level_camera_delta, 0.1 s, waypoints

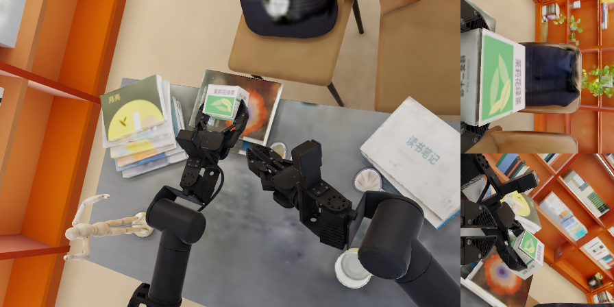R -290 793 123, -75 36 56, 65 59 48, 11. L -400 894 278, 19 33 93, 98 0 -20, 83. Camera 1022, -40 91 14, 91 40 0

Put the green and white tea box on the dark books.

R500500500500500500540 L500509500500500500494
